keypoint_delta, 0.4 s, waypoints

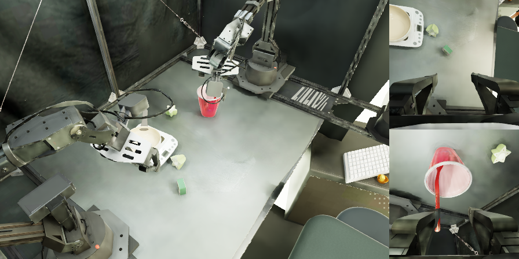R 56 567 811, -13 85 51, -99 -14 -1, 42. L -116 510 382, 41 86 29, 84 -24 -48, 54. Camera 751, 0 72 69, 100 0 0

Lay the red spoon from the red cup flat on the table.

R537517519489484526499482524 L500501499501499501501499501
